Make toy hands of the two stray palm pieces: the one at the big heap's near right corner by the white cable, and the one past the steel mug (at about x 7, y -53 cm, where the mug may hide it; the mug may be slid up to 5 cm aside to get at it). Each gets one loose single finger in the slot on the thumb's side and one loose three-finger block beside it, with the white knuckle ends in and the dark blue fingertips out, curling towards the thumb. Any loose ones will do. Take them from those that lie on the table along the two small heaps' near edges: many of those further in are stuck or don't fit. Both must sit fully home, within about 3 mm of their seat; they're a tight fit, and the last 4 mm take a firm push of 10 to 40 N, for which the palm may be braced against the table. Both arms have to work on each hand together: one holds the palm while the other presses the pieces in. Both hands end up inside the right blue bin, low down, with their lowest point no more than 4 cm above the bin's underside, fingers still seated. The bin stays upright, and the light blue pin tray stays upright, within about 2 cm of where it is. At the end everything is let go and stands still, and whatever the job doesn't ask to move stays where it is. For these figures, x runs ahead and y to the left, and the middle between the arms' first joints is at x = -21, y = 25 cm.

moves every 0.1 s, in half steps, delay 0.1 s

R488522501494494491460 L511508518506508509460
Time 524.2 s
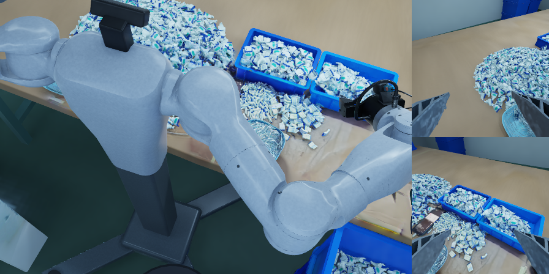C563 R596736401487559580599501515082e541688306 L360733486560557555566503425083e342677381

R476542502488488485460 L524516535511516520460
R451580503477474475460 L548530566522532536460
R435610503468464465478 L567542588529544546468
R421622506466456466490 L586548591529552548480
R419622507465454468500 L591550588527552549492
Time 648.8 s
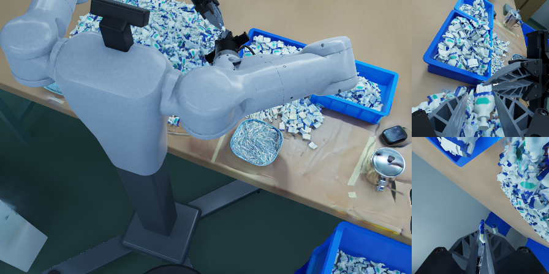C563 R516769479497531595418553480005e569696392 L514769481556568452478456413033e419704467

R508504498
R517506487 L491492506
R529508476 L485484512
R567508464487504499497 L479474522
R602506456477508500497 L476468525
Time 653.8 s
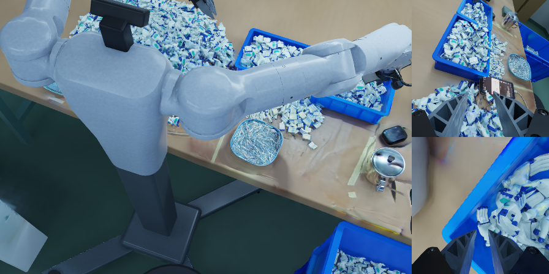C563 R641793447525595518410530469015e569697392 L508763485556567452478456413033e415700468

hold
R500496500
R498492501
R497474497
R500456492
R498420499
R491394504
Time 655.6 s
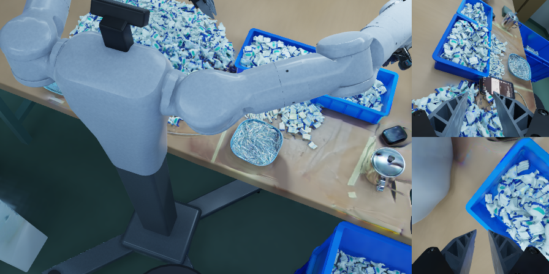C563 R638770448525595518410529469015e571682383 L508763485556567452478456413033e415700468

hold
hold
hold
hold
hold
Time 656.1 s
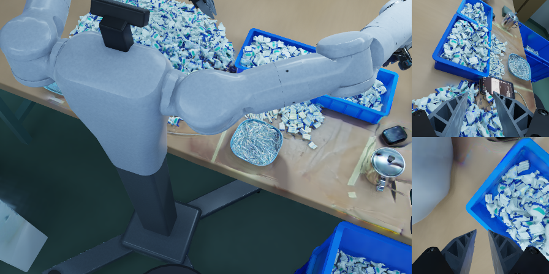C563 R638770448525595518410530469015e571682383 L508763485556567452478456413033e415700468

hold
hold
hold
hold
hold
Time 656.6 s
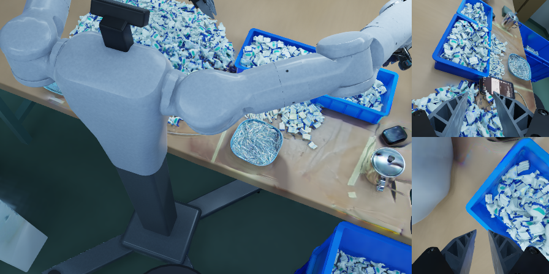C563 R638770448525595518410530469015e571682383 L508763485556567452478456413033e415700468

done
